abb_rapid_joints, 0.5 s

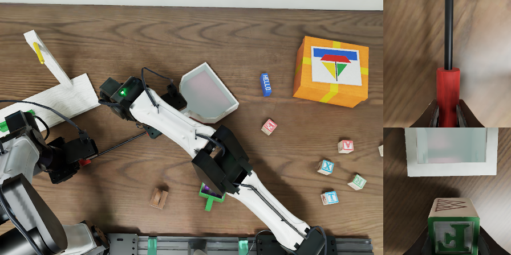R joints 52 154 142 -83 18 107, 342 100 26, 18 -28 -94, -81 -58 2, 30. L joints 30 89 43 -46 14 92, 213 329 34, 10 -21 -97, -88 -47 2, 16. Camera 27 30 892, 33 -1 -95, 1 -100 2
T_ROB_R: MoveAbsJ [51.8,154.3,141.8,-83.4,17.9,107.4], vmax, fine, tool0;
T_ROB_R: g_MoveTo 29.5;
T_ROB_L: MoveAbsJ [30.2,89.0,43.3,-45.9,13.7,92.3], vmax, fine, tool0;
T_ROB_L: g_MoveTo 16.3;

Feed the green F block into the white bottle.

T_ROB_R: MoveAbsJ [51.7,155.8,144.3,-84.8,18.7,106.9], vmax, fine, tool0;
T_ROB_R: g_MoveTo 0.0;
T_ROB_L: g_MoveTo 0.0;
